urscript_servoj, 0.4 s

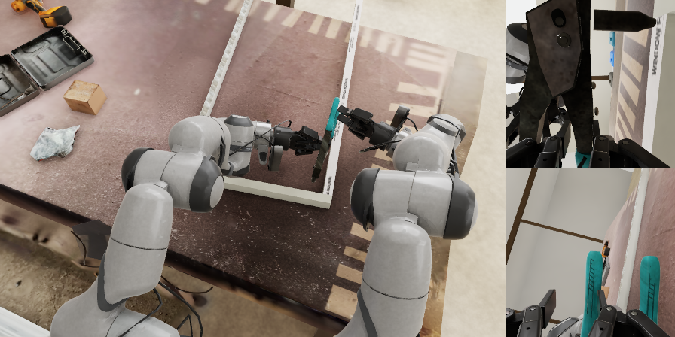R joints 2 44 -21 -100 112 87 -65, 734 -187 223, 48 88 2, 22 -10 -97, 50. L joints -8 58 -6 -81 -93 105 -129, 674 -153 136, 1 -100 -8, 4 8 -100, 28. Camera -115 -31 1220, 53 7 -85, 14 -99 0
servoj([0.0388, 0.7749, -0.3711, -1.7493, 1.9476, 1.5174, -1.1260]) # right
rq_move(111) # right
servoj([-0.1468, 1.0127, -0.0974, -1.4093, -1.6310, 1.8307, -2.2575]) # left
rq_move(175) # left

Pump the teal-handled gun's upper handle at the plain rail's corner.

servoj([0.1175, 0.9534, -0.2597, -1.3930, 1.9144, 1.5771, -0.9665]) # right
servoj([0.0416, 0.8749, -0.0508, -1.5826, -1.6141, 1.7233, -2.2567]) # left
rq_move(254) # left
